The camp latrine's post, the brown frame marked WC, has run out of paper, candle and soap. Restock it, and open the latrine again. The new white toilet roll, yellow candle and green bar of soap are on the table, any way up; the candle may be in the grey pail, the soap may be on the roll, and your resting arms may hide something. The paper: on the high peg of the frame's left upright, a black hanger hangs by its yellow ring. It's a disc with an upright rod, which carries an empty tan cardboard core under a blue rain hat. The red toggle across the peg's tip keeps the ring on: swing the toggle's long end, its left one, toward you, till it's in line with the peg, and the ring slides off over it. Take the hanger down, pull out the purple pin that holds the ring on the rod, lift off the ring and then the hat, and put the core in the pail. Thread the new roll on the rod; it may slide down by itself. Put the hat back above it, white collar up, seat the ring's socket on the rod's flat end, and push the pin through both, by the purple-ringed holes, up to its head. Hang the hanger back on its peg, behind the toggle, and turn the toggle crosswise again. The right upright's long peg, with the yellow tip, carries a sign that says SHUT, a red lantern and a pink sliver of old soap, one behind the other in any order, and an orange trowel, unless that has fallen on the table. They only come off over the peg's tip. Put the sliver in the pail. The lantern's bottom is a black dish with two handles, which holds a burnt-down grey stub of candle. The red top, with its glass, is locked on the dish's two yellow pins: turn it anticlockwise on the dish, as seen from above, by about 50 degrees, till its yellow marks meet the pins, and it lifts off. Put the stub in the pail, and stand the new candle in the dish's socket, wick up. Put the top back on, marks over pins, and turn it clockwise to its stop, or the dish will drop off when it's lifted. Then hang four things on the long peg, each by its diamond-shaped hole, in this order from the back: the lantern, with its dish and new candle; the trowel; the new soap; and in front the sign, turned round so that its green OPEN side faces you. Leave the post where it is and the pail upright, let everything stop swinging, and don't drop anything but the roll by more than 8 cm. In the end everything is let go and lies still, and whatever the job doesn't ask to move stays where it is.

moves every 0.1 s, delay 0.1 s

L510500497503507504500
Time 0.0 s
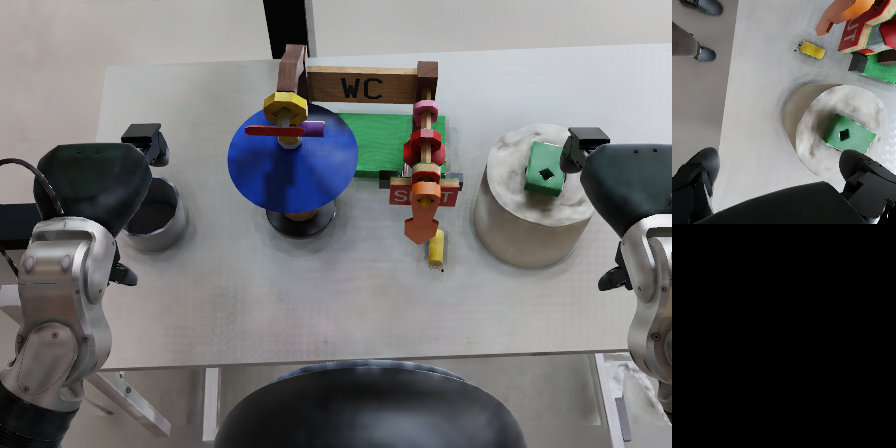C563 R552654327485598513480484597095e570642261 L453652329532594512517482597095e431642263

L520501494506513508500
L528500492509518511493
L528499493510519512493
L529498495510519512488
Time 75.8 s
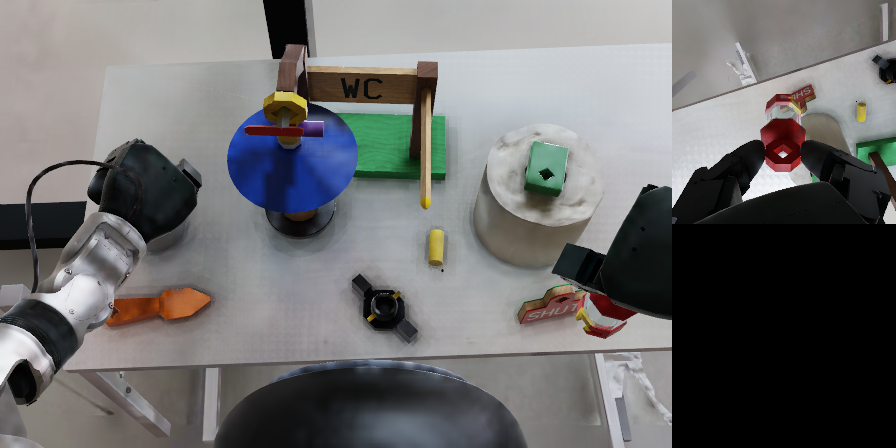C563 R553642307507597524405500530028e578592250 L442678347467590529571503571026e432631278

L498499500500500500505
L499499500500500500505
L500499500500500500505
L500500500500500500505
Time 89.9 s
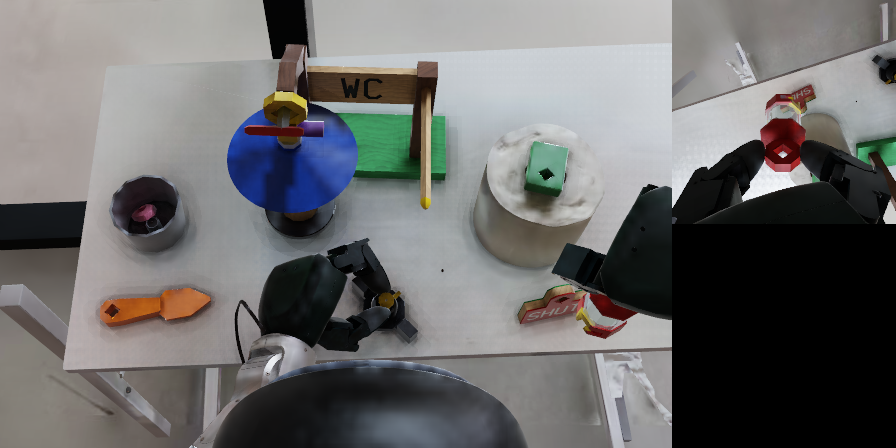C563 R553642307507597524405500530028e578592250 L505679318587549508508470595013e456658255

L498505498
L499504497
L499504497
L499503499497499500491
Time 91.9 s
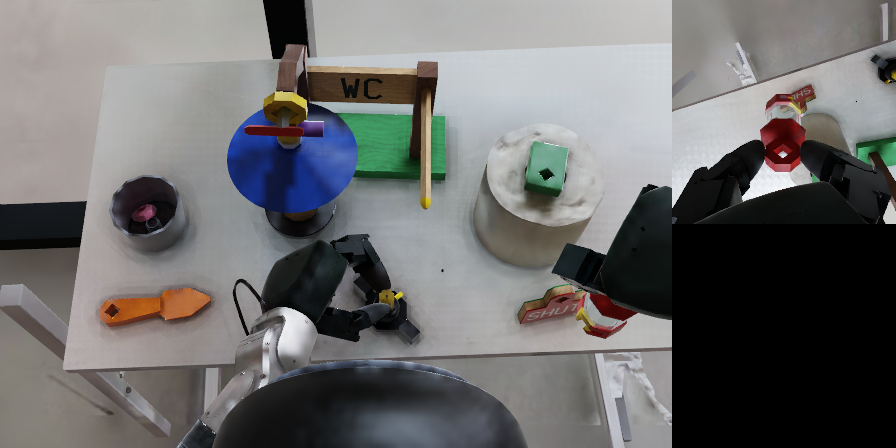C563 R553642307507597524405500530028e578592250 L506681320587550497508493599013e458658260

L498503501497499500491
L498503501
L498503501
L498503501
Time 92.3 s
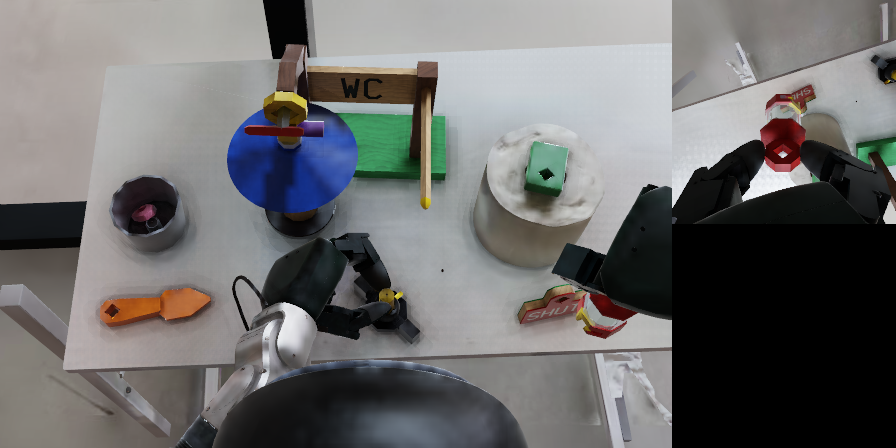C563 R553642307507597524405500530028e578592250 L506681320587549496508495600013e458657260

L498503500
L498503500
L498502500
L498502500
L499502499
L499502499
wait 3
L500501499500500500516
L500501499500500500516
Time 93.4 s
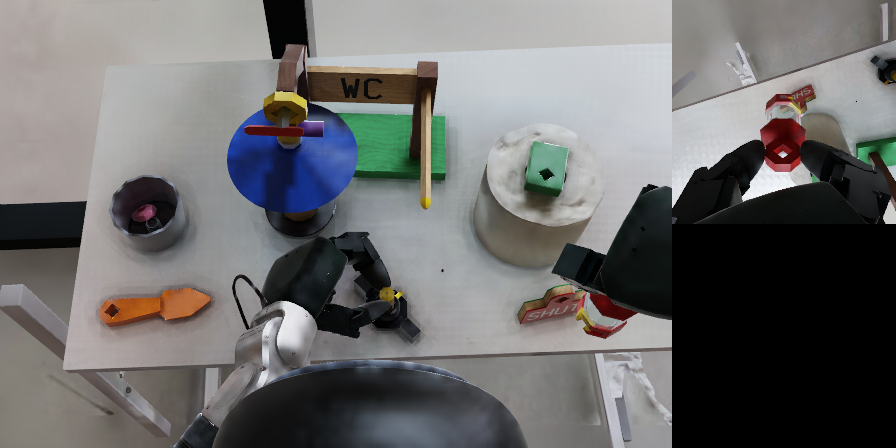C563 R553642307507597524405500530028e579592250 L506681320587549496507495600013e458657261

R487504505499498500490 L500501499499500500513
R475507509499495500490 L503495501502501499508
R465507512500493500490 L500490503503501498507
R463506513501492500490 L495488503503501499506
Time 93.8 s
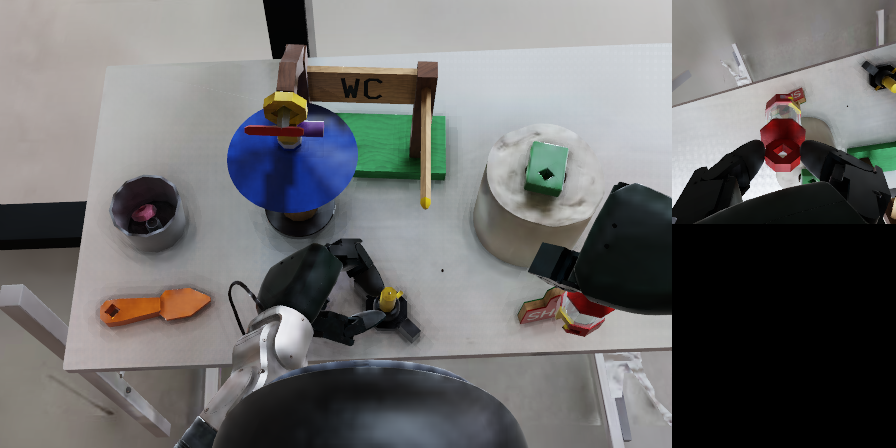C563 R547644309506597523403500526028e580595254 L504683319586550496506499600018e457657260

R464506513501493500490 L491488503502501499505
R465506512501493499490 L485490501501499498505
R465506512501493499490 L481492498499498497505
R464506512501492499490 L480492497499498497505
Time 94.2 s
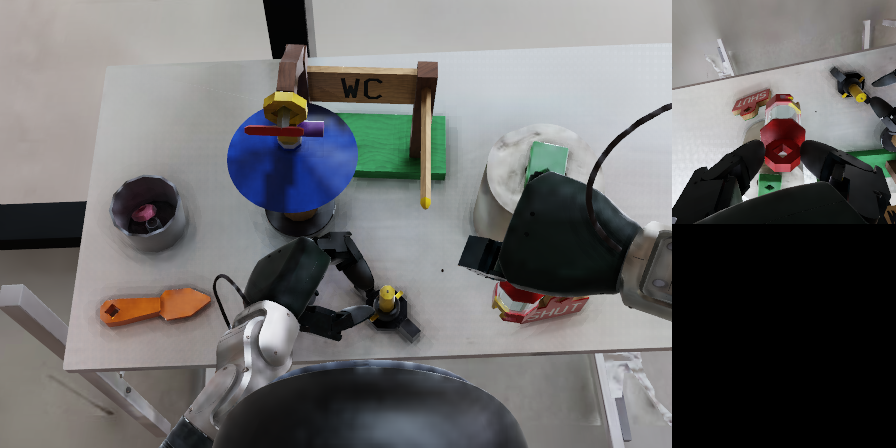C563 R532648314502597523401499515028e580604266 L499680319587550496506498600019e454657259

R464506512502493499490 L478491498499499496505
R465507513502494498490 L474491497499499496500
R466507512502494498490 L472492497499499496500
R466507512502493498490 L469490498499499496500
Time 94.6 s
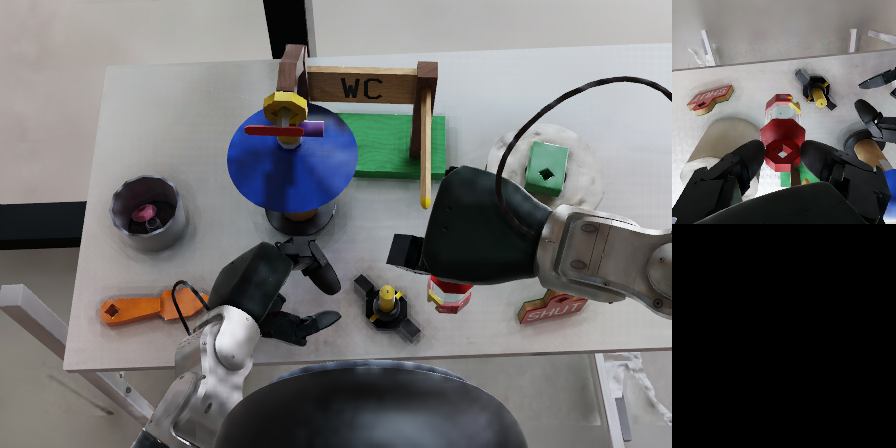C563 R519650317500597523400498506028e576611276 L492679318588547496505501600019e449656256

R465508512502493498490 L465489500498499496500
R475506509502495499490 L472490502499499497500
R487507507502497499490 L471489504500499496500
R495508504502497499490 L467487506500499495500
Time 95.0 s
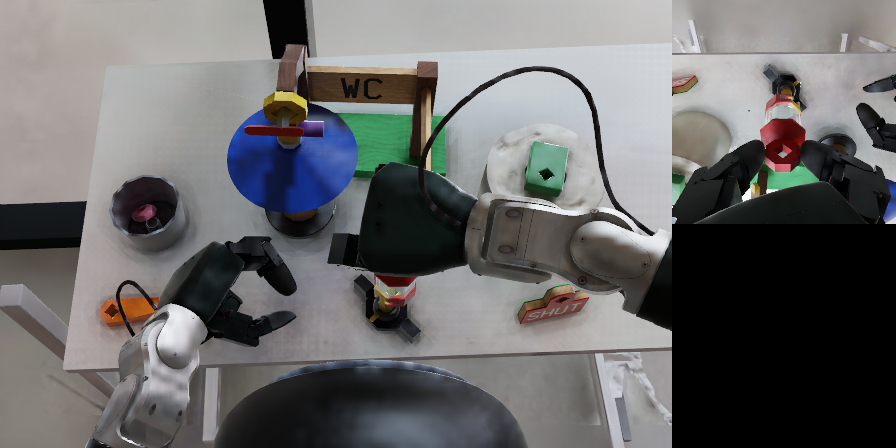C563 R509654320499597523400499499028e569617285 L481677317590544495504503600019e444654254

R494506502502497500490 L468489506499498496500
R496506501502497500490 L468486507500498495500
R497506500 L464484508501498494500
R497506500 L463482509502498495500
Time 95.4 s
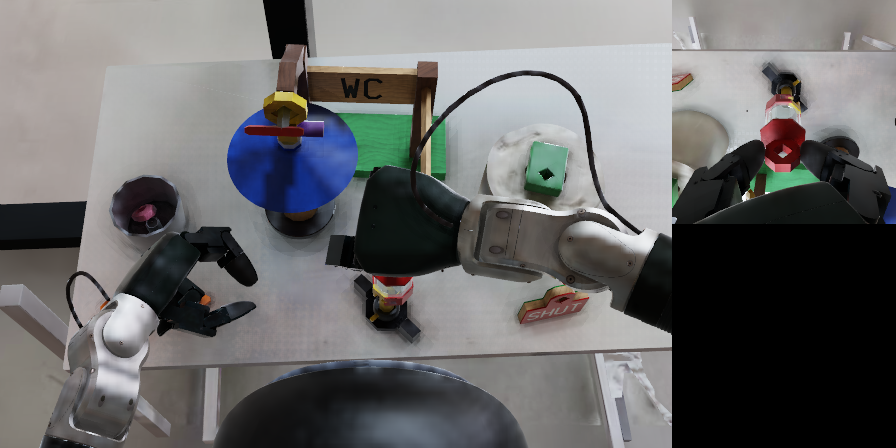C563 R508657321499597523400500498028e568618286 L471673319592540495504505600019e439651254

R497502500 L463481509503497494500
R497499500 L465482509504497494500
R497497500 L467484508504497494500
R497497500 L472485506503498495500
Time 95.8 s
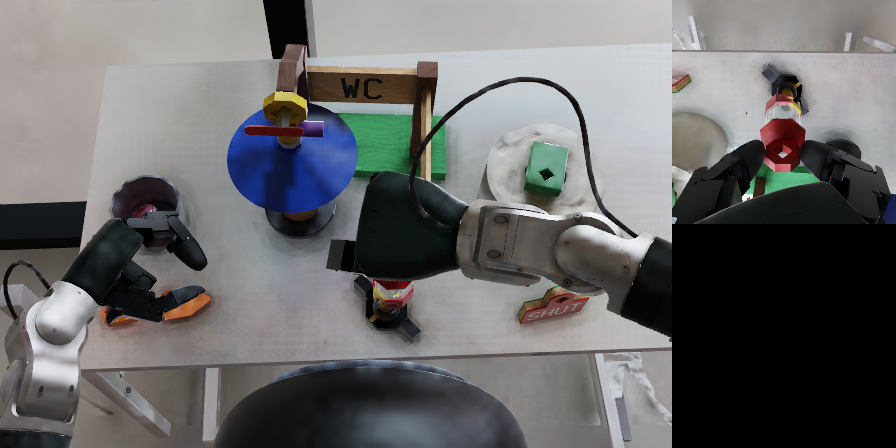C563 R508659321500597523400500497028e568619286 L460669321594534497502503600019e436648254

R497498500 L480488505503498497500
R497497500 L483489504503498498500
R498498500 L484490504503498498500
R498498500 L484490504502498498500
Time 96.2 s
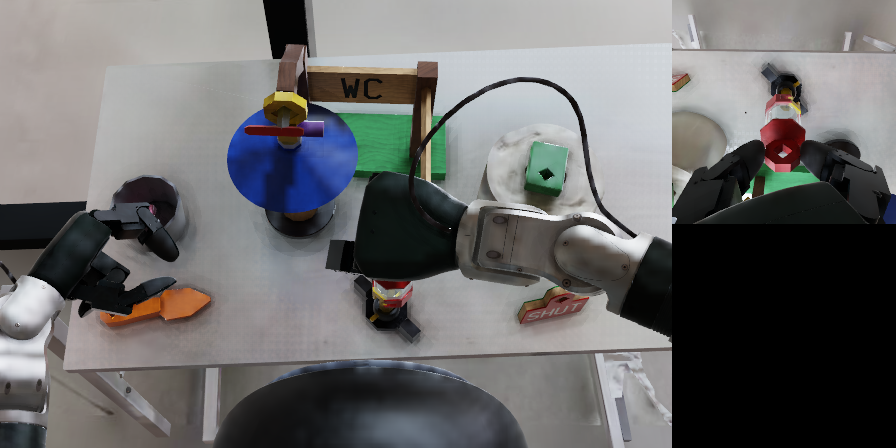C563 R508659321499597524400500497028e568619286 L454666322595531498502502600019e434647256

R498498500 L486490504502498498500
R499498500 L487491504502498498500
R499498500 L487491504502498498500
L487491503502498498500
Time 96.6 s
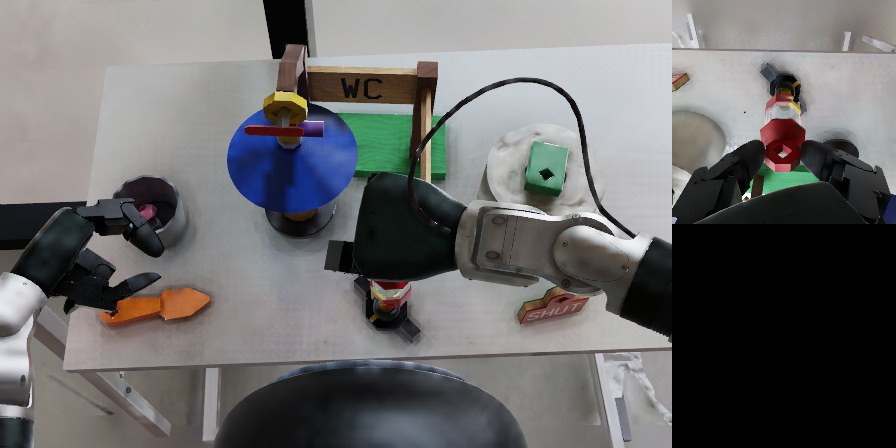C563 R508658321499597524400500496028e568619286 L451665323596529499501502600019e433646256

L488491503503498498500
L491492503503498499500
L493493503502498500500
L494493502
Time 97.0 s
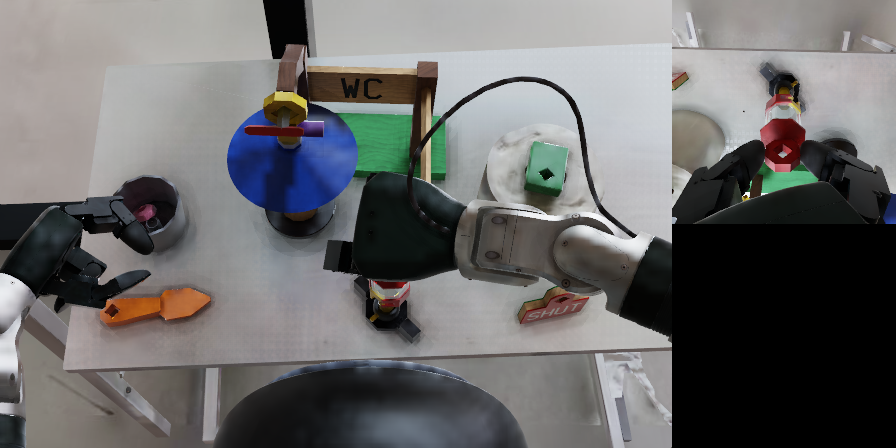C563 R507658321499597524400500496028e568619286 L449664323596527499500501600019e433646257

L494493502
L495493502
L495494502
L497495502
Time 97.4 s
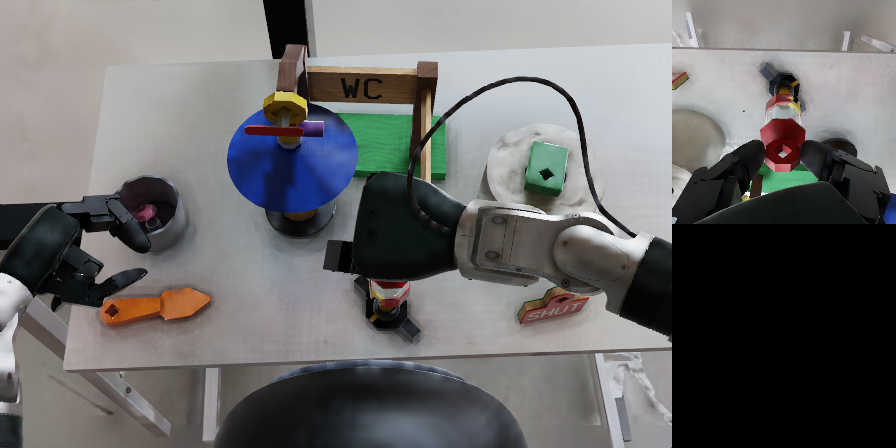C563 R507658321499597525400500496028e568619286 L448664324596528500500501600019e433645257

L498497501
L499498501
hold
hold
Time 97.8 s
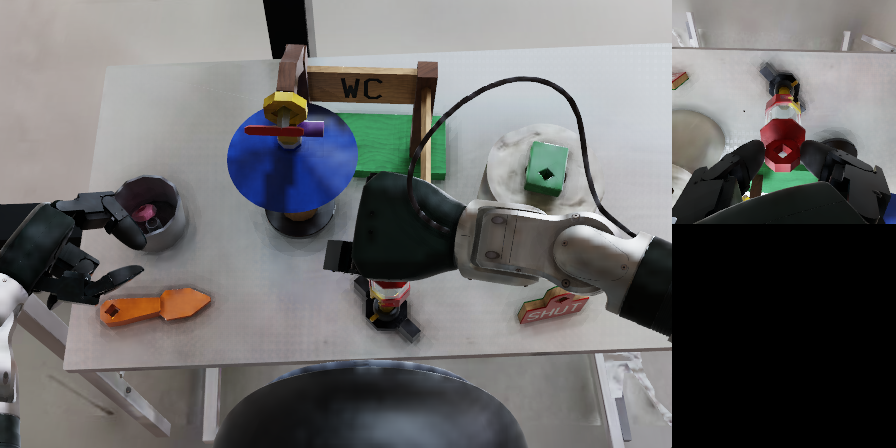C563 R507658321499597525400500496028e568619286 L448663324596528501499500600019e433645257

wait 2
R500504499
R500507497
R500512497
R500516496
R501518497
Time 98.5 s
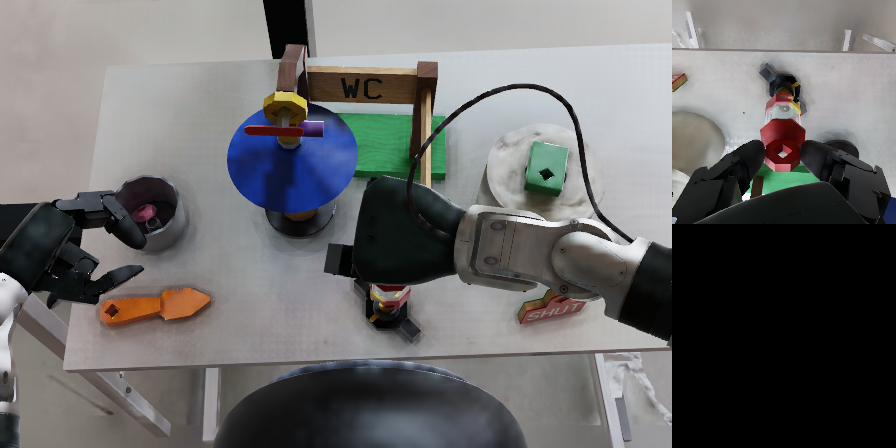C563 R507660321499597525400500496028e568620285 L448663324596528501499500600019e433645257

R502518499
R502516499
R501514499
R501512498
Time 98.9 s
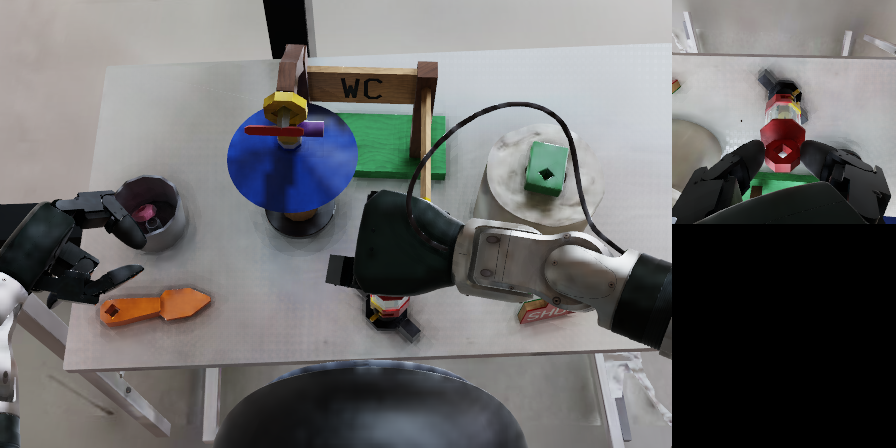C563 R508665321499597525400500496028e567622285 L448663324596528501499500600019e433645257

R500511498
R500510499
R499509499
R499509500
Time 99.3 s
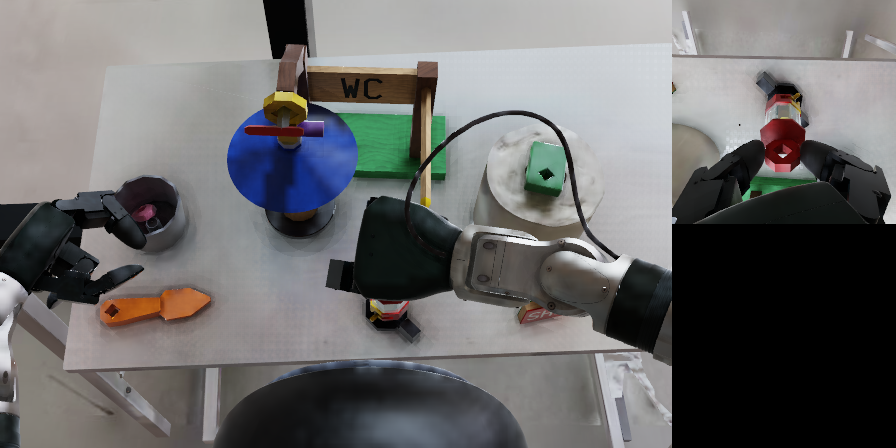C563 R508667321499597525400500496028e567624285 L448663324596528501499500600019e433645257

R499509500
R500510499
R501511498
R500509498
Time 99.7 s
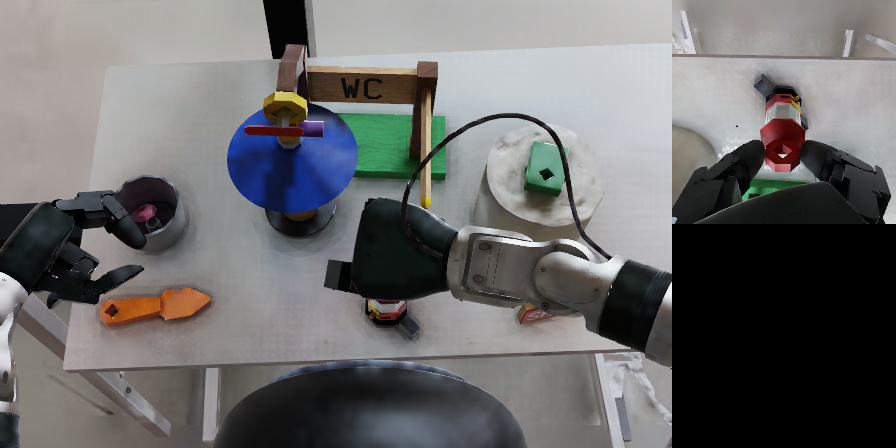C563 R507669322499597525400500497028e566625286 L448663324596528501499500600019e433645257

R500506498
R500504498
R500503497
R500504497
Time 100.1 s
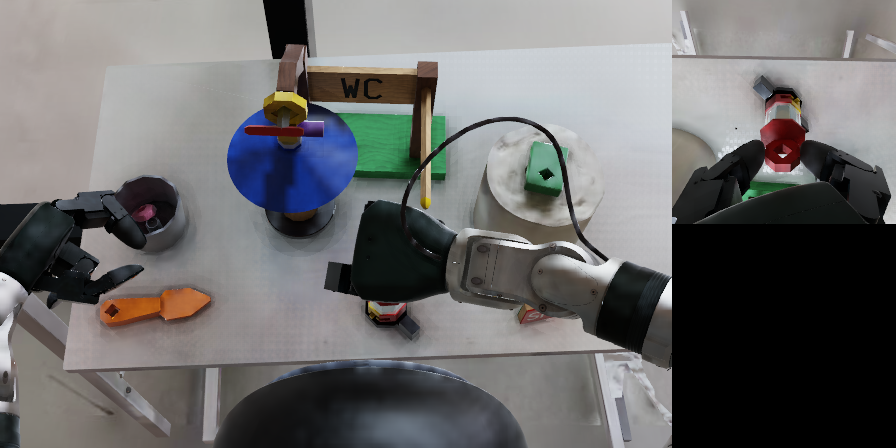C563 R507670322499597525400500497028e565625286 L448663324596528501499500600019e433645257

R500504497
R500503498
R500501498
hold
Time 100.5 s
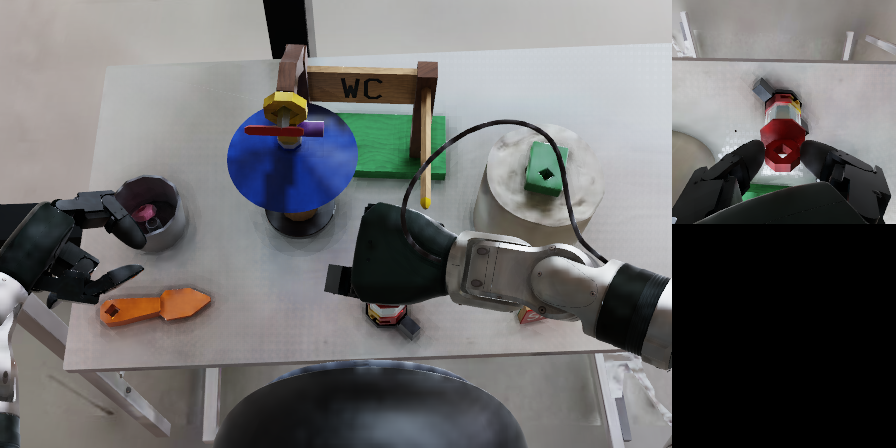C563 R507671321499597525400500497028e565626285 L448663324596528501499500600019e433645257

hold
R500501499499500500514
R500501499499500499514
R501501499499500499510
R501501500500500500507
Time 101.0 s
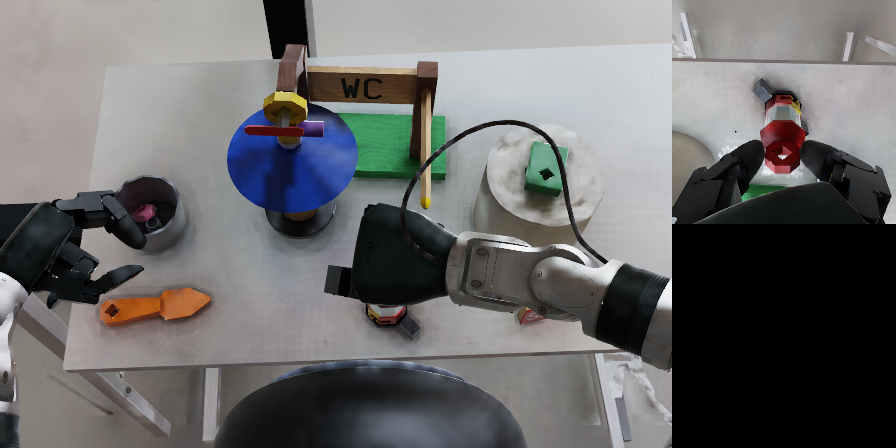C563 R507671321499597525400500496030e565626285 L448663324596528501499500600020e433645257

R500500501500500500506
R500499501500500500505
R500499501500500500505
R500499501500500500505
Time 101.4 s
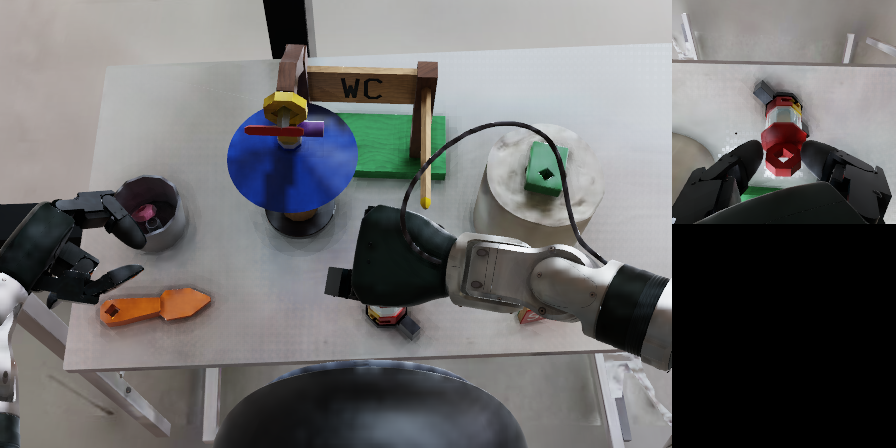C563 R507672321499597524400500496031e565626285 L448663324596528501499500600020e433645257

R500499501500501500505
R500499501502501500500
R500499501504500500500
R500499501508500501500
R501500500509500501500
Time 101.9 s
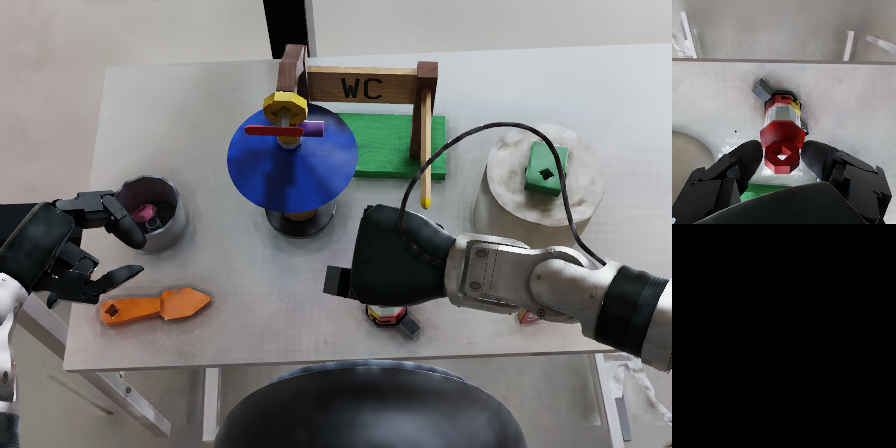C563 R507671321499596527400500497032e565626285 L448663324596528501499500600020e433645257

R501500500510500501500
R500499500511500500500
R501500500511500500500
R501500500511500500500
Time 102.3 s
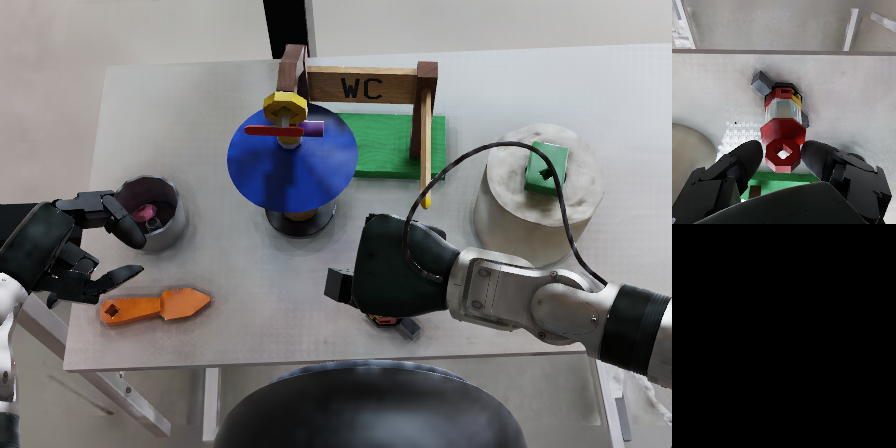C563 R507671321499593537400500497032e567627283 L448663324596528501499500600020e433645257

R501500500510500500500
R500500500510499501500
R500500499507499501500
R501501499504500500500
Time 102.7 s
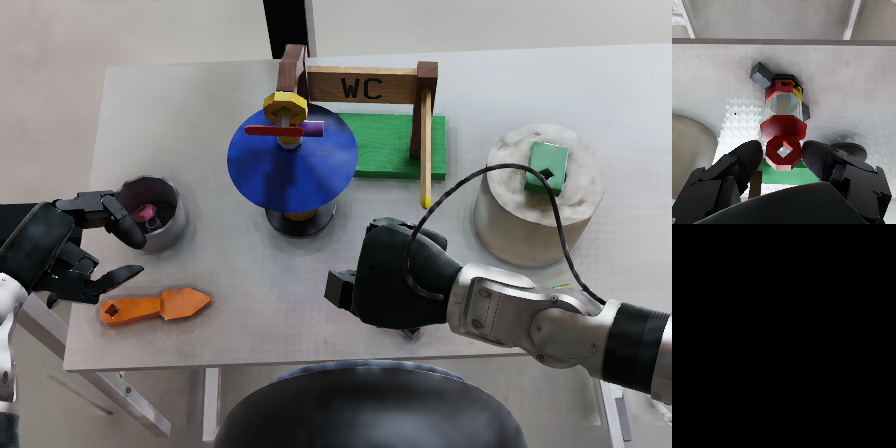C563 R507671322498588548400500497032e567629282 L448663324596528501499500600020e433645257

hold
R501502498
R501502498
R501502497
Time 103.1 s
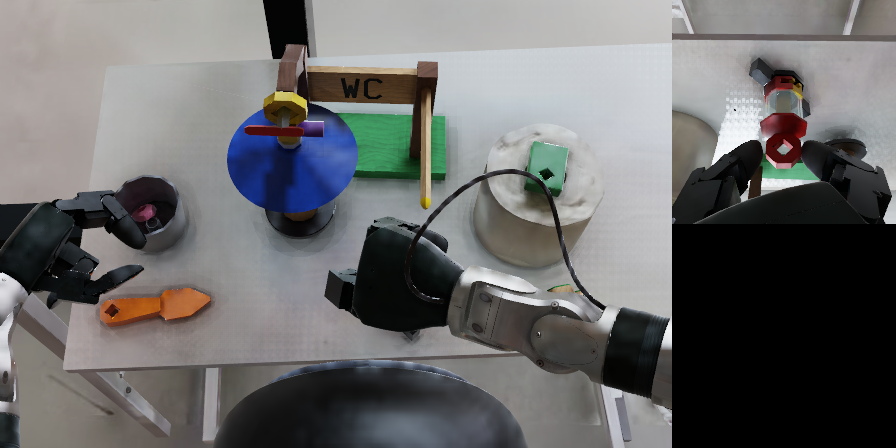C563 R507670322498587550400499497032e567629281 L448663324596528501499500600020e433645257

R500501498500500500466
R500501499500500500466
R500500500500500500476
R500501500500500500476
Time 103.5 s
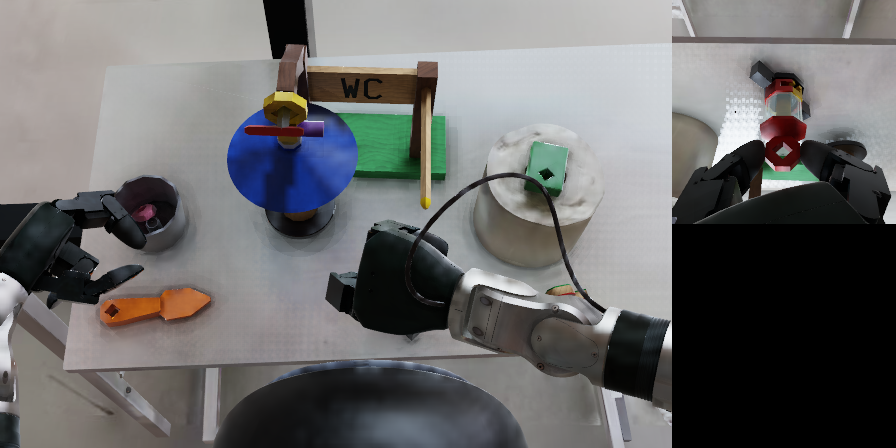C563 R507671322498586550400499497028e567630281 L448663324596528501499500600020e433645257

R500500500500500500476
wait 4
R500502500
R500503500
R500503500500507500490
R501503499499514500490
R501502498499519500490
R501503498498520499490
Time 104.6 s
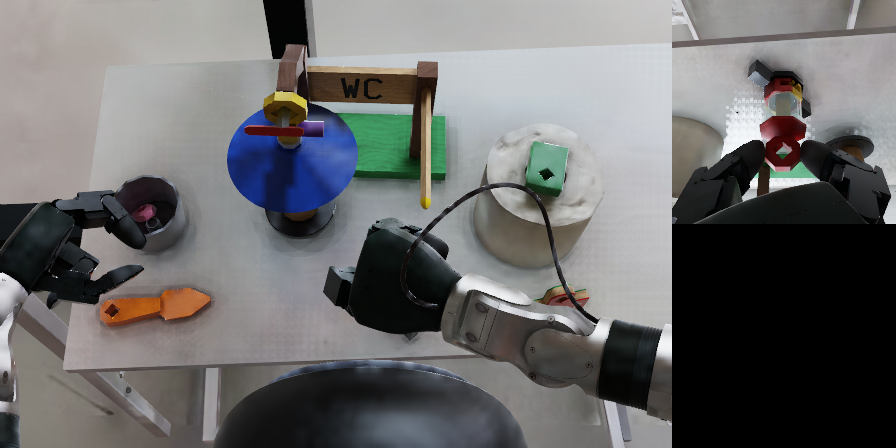C563 R507671322503586551400498508028e567632280 L448663324596528501499500600020e433645257

R501503497498520499490
R501503497499520499490
R502503497499521499490
R502503497499521499490
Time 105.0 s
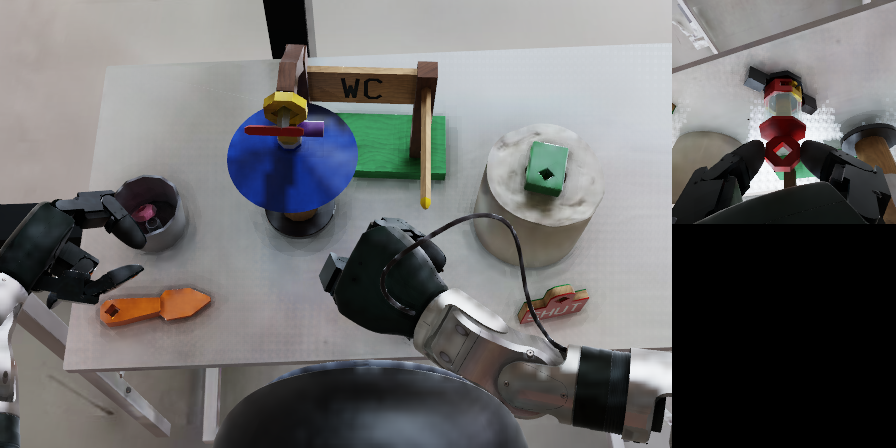C563 R507671322515586548405498533028e563637279 L448663324596528501499500600020e433645257

R502503497499520499490
R502503498499520499490
R502503498499520499490
R502503498499521499490
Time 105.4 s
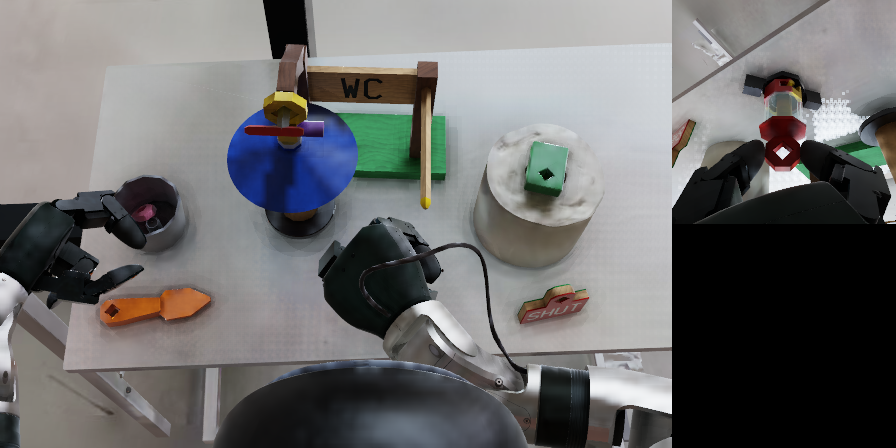C563 R508671322526587543416498555028e557643278 L448663324596528501499500600020e433645257

R503504497499521499490
R503504497499521499490
R503504497499521498490
R503504498498521498490e477502506
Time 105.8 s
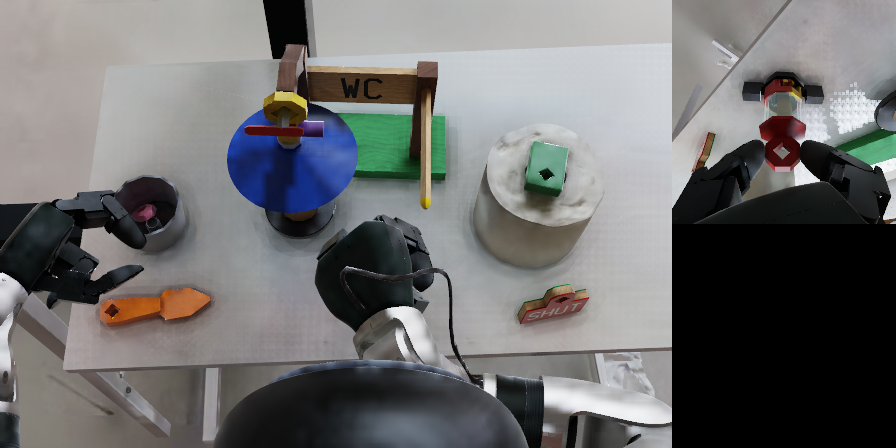C563 R508671322536587535433498574028e549646279 L448663324596528501499500600020e433645257

R502504498498521499490e477492517
R502504497499520499490
R502505496499520499490
R502505496499520499490
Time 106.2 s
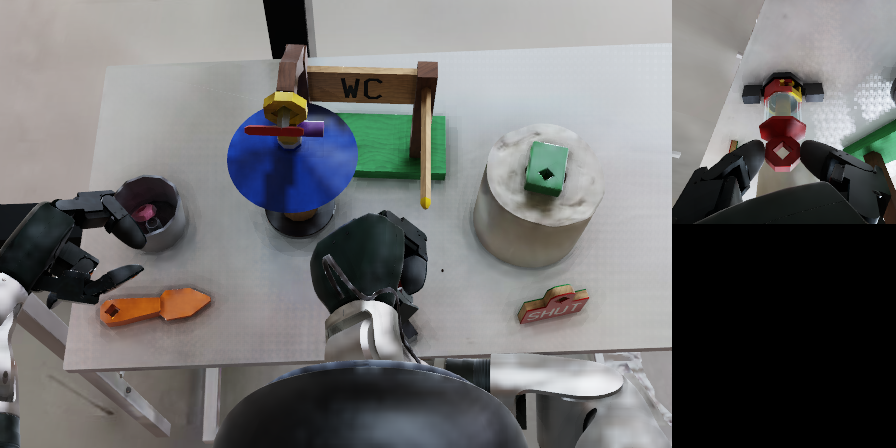C563 R508671322544587523454500589028e540644284 L448663324596528501499500600020e433645257

R502504496499513499490
R503502497500506499490
R502502497
R502502498
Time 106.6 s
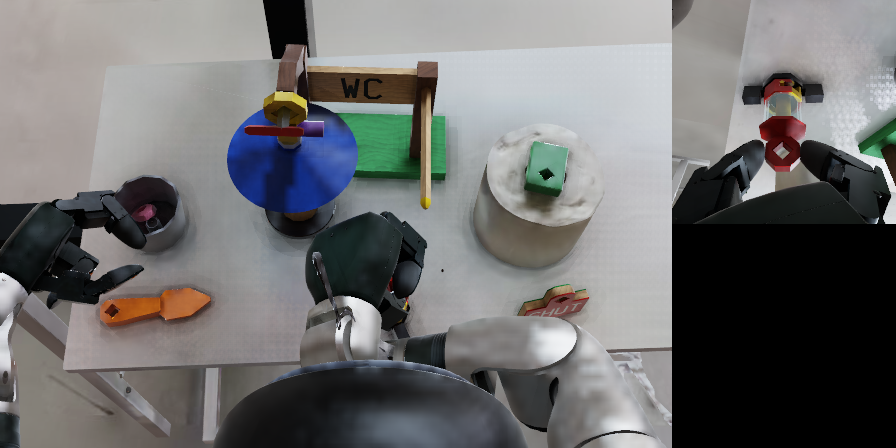C563 R508671321546587517466500594028e534638289 L448663324596528501499500600020e433645257

R501502498
R501501498
R502501498
R501501498
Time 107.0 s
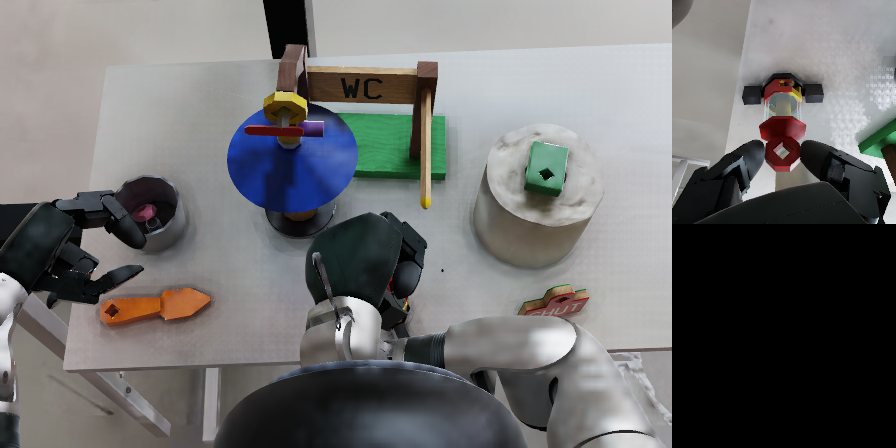C563 R508671321547587517466499594028e534638289 L448663324596528501499500600020e433645257

R501501498
R501501498
R501501498
R501501498
R501501498
R501501498
R501501498
R500495500
R500489503498500500490
R499489503
R497491503
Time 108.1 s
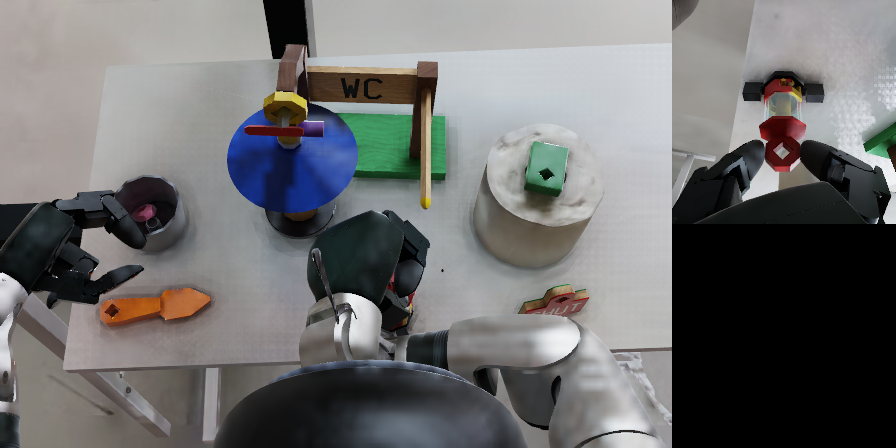C563 R509670321549586514468503595028e534638289 L448663324596528501499500600020e433645257

R496493503502499502490
R496494503502499502490
R496495503502499502490
R496495503502499502490
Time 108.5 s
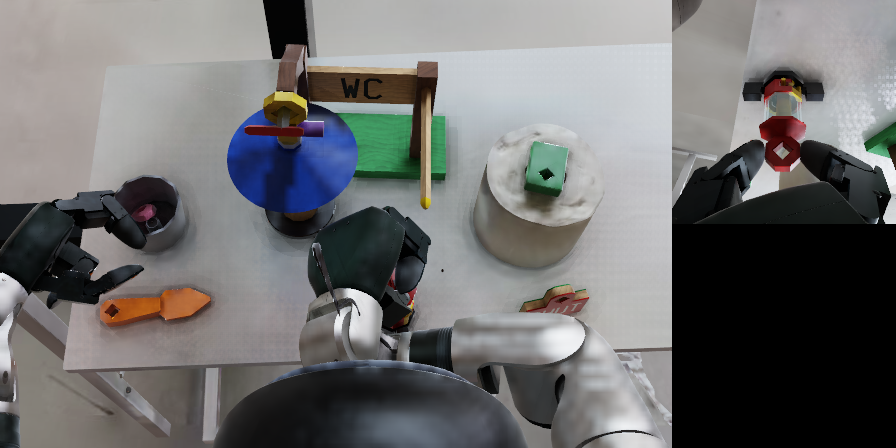C563 R509669321549586513468504595028e535638290 L448663324596528501499500600020e433645257

R497495503502499502490
R498496503
R498497502
R499498501
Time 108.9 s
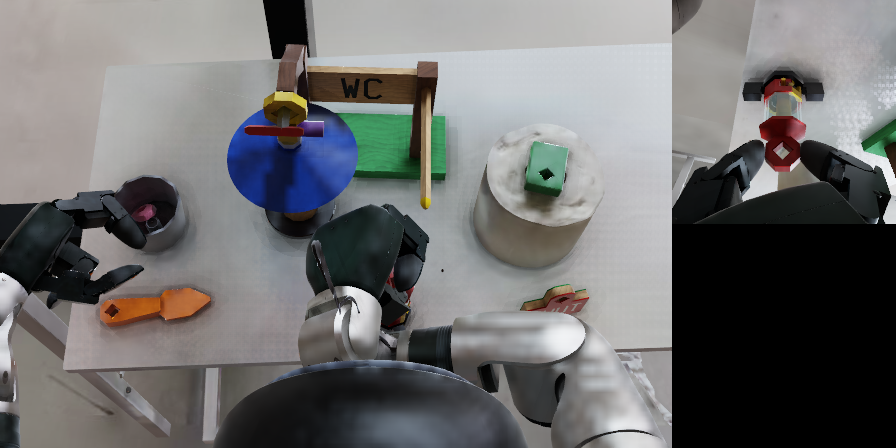C563 R508669321547587513467503595028e535638290 L448663324596528501499500600020e433645257

R499498501
hold
hold
hold
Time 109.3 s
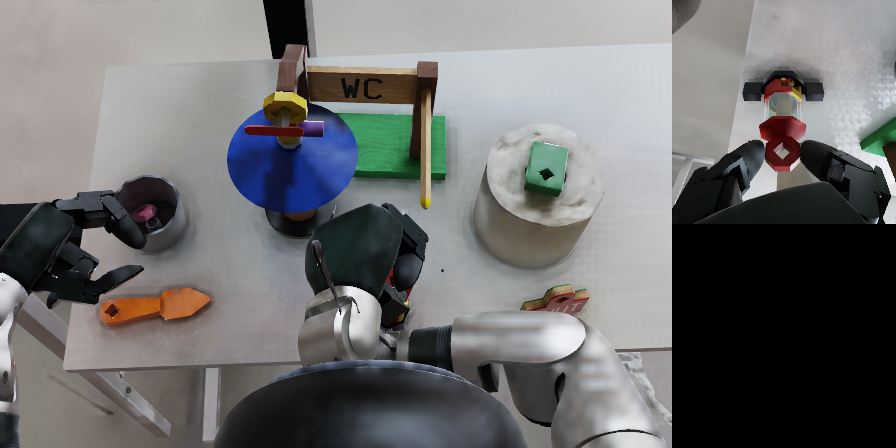C563 R508668321547587514467503594028e535637290 L448663324596528501499500600020e433645257

R501496501504495499490
R502492501506490499490
R501492501505483499490
R499494499502479500490
R496498498499478499490
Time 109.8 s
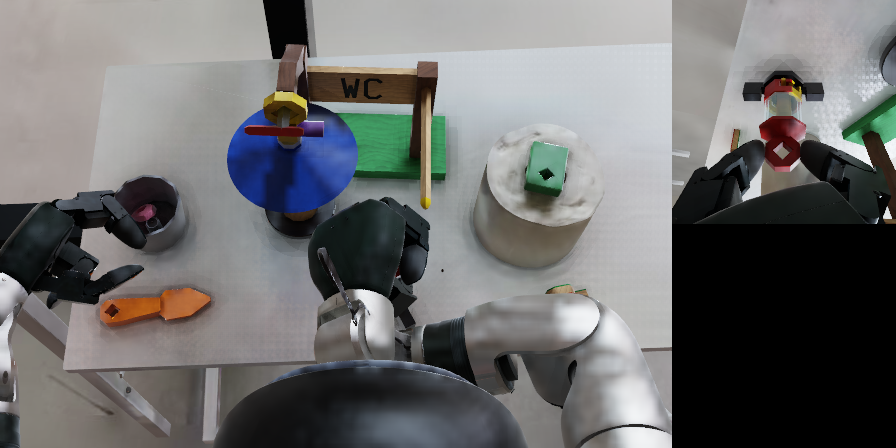C563 R509665323545585527454496589028e538634292 L448663324596528501499500600020e433645257

R492500497497477499490e519496500
R492502499497477500490e521498498
R493503501497477500490
R496500503498477500490
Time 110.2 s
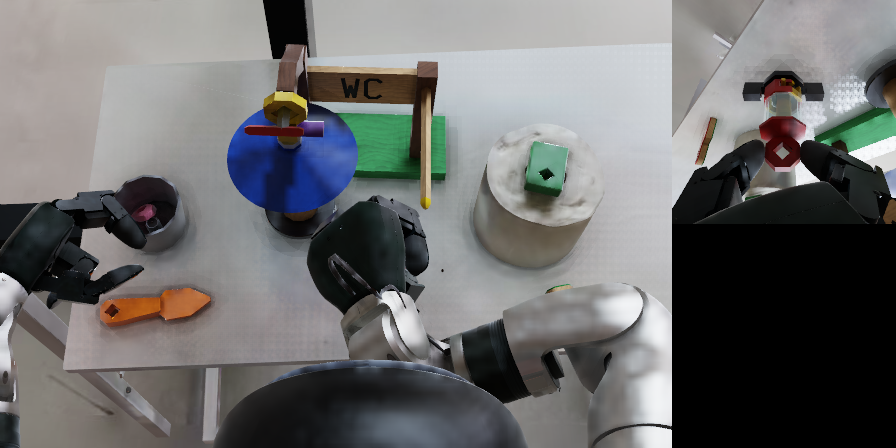C563 R507664324537585538431497573028e546631293 L448663324596528501499500600020e433645257

R501499504498476500490
R507494505498476500490
R509490504498476500490
R510486501497476501490
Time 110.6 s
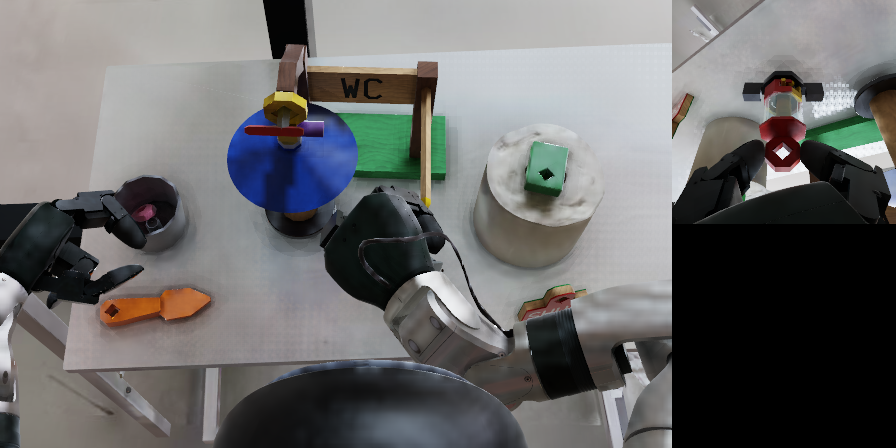C563 R509663327526584547414498550028e557625291 L448663324596528501499500600020e433645257

R511485498497475501490
R511485498497475501490
R509486499497475501490
R505492501497482501490
